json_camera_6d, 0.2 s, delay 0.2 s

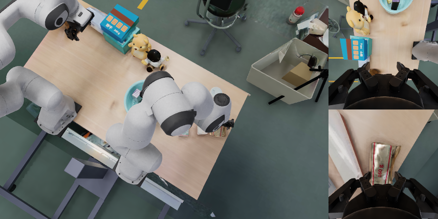R 293 95 1462, 15 42 90, 98 3 -18, 75. L -376 -362 1274, 2 23 97, -53 82 -19, 85. Camera 1468, 0 -25 -97
{"right": {"position": [0.293, 0.095, 1.462], "rotation": [0.106, -0.907, 0.407, 0.983, 0.034, -0.180], "gripper": 0.075}, "left": {"position": [-0.376, -0.362, 1.274], "rotation": [0.845, 0.517, -0.138, -0.534, 0.824, -0.188], "gripper": 0.085}}

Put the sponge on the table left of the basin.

{"right": {"position": [0.291, 0.091, 1.448], "rotation": [0.106, -0.908, 0.406, 0.984, 0.036, -0.177], "gripper": 0.075}, "left": {"position": [-0.372, -0.357, 1.276], "rotation": [0.868, 0.480, -0.129, -0.497, 0.846, -0.193], "gripper": 0.085}}
